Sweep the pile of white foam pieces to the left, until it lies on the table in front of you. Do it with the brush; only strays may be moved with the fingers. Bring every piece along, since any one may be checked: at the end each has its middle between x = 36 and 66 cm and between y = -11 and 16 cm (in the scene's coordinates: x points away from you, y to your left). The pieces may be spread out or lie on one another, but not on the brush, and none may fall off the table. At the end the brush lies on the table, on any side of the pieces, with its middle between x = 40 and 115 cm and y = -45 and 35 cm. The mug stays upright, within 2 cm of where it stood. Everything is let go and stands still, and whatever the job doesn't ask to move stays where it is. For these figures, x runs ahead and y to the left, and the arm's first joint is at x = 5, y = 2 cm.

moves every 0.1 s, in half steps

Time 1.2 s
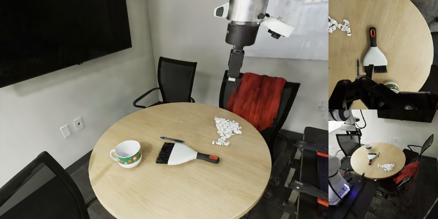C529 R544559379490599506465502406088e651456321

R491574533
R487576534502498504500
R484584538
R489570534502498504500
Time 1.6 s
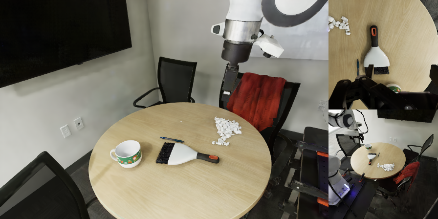C529 R542570382488599507465502406088e644455325

R489574534
R485578535502498505500
R484586538502498505500
R488572532
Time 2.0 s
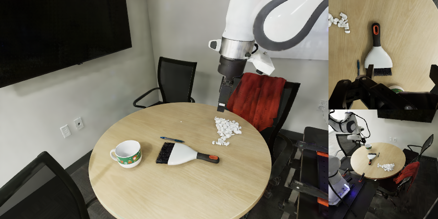C529 R540581386486599508465503406088e636455330

R488576532500500504500
R485578533
R481586535498500505500
R486572531
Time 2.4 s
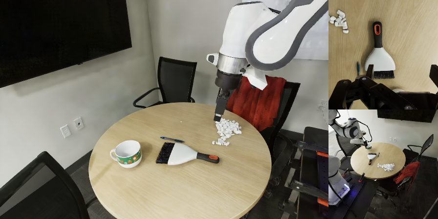C529 R538590389485598508465502406088e628457335

R484576532500500504500
R479578536
R474586540501500506500
R477570537
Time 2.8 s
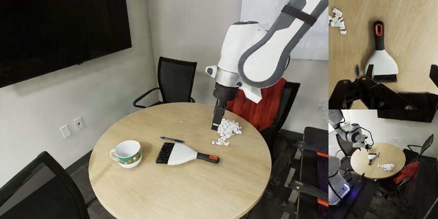C529 R537603392483598508464501407088e617460341

R475576538
R474580538500498504500
R469588538501498506500
R474574534
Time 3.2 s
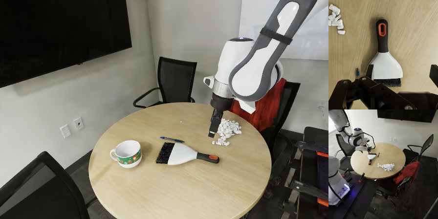C529 R535614396481598508464501407088e607466348

R474580534
R472582535501500506500
R469586538502500508500
R474574534501500506500
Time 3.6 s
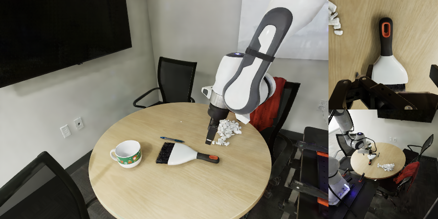C529 R533625399480597509464501407088e600473356

R475570531
R476560529500500504500
R474550525501500506500
R478542523501500506500
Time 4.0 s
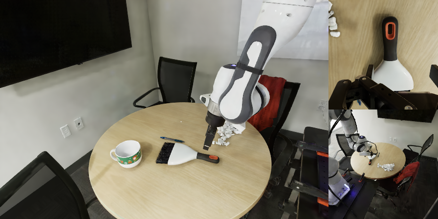C529 R532634402479597509464501407088e595480362

R481536522
R483530521
R484524518
R483522516
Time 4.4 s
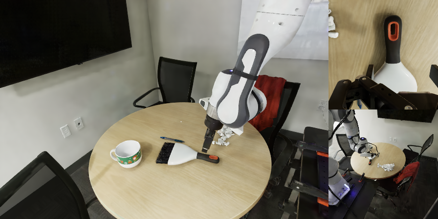C529 R531638403478597509464501407088e593483365

R485520516
R485520516500498504500
R487516515
R491512513
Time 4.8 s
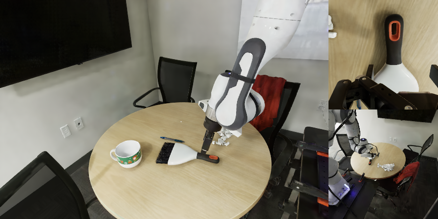C529 R530641404478597509464500407088e592486367

R491506513
R492504510
R491500509
R491500509
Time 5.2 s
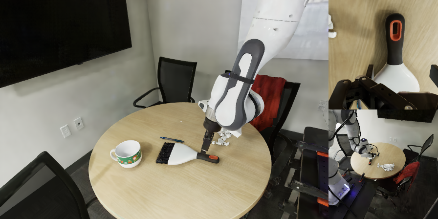C529 R530641405477597509464500407088e592486368

R493502508
R496502506
R499502503
hold
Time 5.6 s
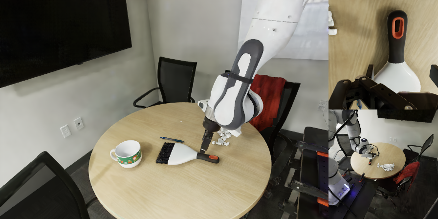C529 R529641406476597509465500406088e592487369

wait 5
R498528501
R495558502
R493586503500498500500
R491580504
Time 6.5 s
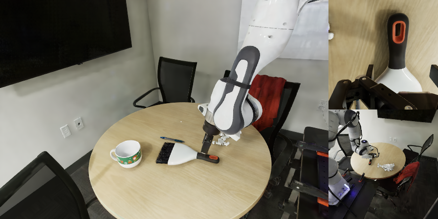C529 R529647405477597509464500407088e590492371

R491584504
R490582507
R490564507
R492546506
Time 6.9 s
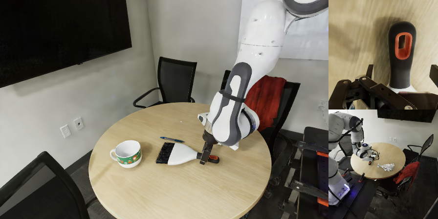C529 R529658405477597509464500407088e586500375

R492526506501498502460
R492510506501498502460
R493502503501498502460
R495500502501498502460
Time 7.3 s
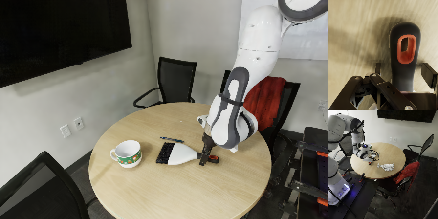C529 R528660406477597509464500407066e585503376

R496500502501498502460
R498502501500498500460
R504502498500498500460
R508500498499498498461
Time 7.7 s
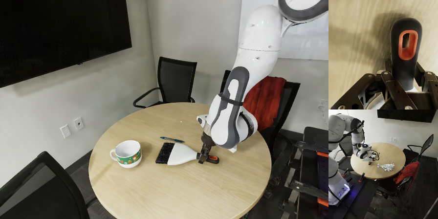C529 R527660406475596510464500407040e585503376

R508500498499498498461
R508500498499498498461
R508500498
R507500497
R507500497
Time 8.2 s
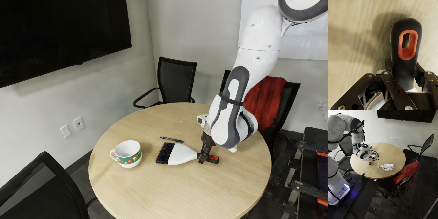C529 R527660406475596510465500406040e585503376

R507500497
R502456481494508487490
R500410467489516476490
R498368448485524467490
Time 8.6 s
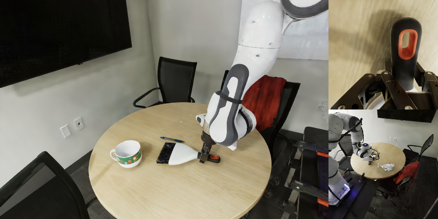C529 R528659406479598508464500407040e585501373

R490332434483532462490
R489358441488528475490
R497362440487530475490
R510372440483534473490
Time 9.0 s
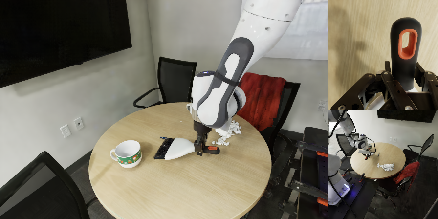C529 R526638397499600501454500411040e584484352

R520380443478538466490
R514376443477540464490
R502404462487528475490
R495436480494518487490
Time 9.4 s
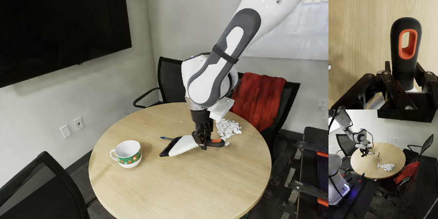C529 R529625390513598488441498419040e588478346

R494466492499512494490
R496482495502508495490
R494484496503506497490
R492484497503506497490
